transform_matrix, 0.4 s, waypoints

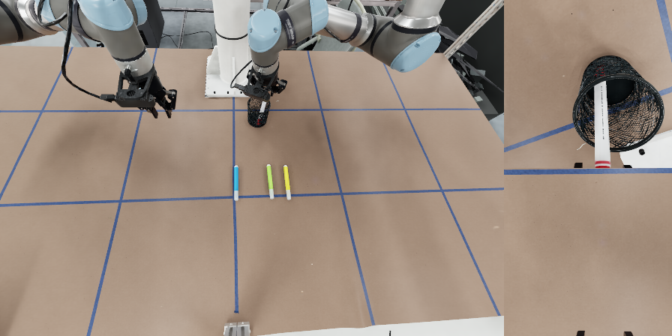R 361 -229 175, 0 0 -100, 0 -100 0, 40. L 229 128 141, -34 16 -93, -41 -91 -1, 41. Camera 802 9 703, -41 7 -91, 6 100 5
right matrix: 1.000 -0.003 0.001 0.361 -0.003 -1.000 -0.004 -0.229 0.001 0.004 -1.000 0.175; gripper: 0.040
left matrix: 0.844 -0.412 -0.343 0.229 -0.379 -0.911 0.160 0.128 -0.378 -0.005 -0.926 0.141; gripper: 0.041

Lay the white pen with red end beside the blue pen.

left matrix: 0.843 -0.413 -0.345 0.231 -0.380 -0.911 0.162 0.128 -0.381 -0.005 -0.925 0.122
